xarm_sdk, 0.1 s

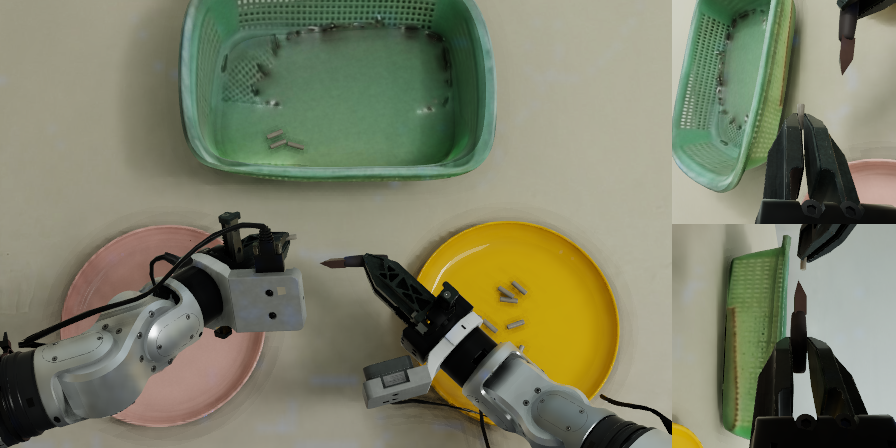R 303 -27 98, 62 78 -6, 7 2 100, 11. L 313 58 109, 64 -51 -58, -73 -18 -66, 4. Camera 81 -18 927, 30 3 -95, 11 -99 0
right.set_servo_cartesian([303.3, -26.9, 97.9, 93.3, -2.4, 141.2])
right.set_gripper_position(110)
left.set_servo_cartesian([312.7, 58.3, 109.1, -131.1, -29.1, -105.2])
left.set_gripper_position(39)

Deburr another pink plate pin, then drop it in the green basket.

right.set_servo_cartesian([305.2, -29.0, 99.0, 93.1, -2.2, 140.8])
right.set_gripper_position(0)
left.set_servo_cartesian([365.2, 73.7, 112.5, -134.8, -31.9, -100.0])
left.set_gripper_position(0)
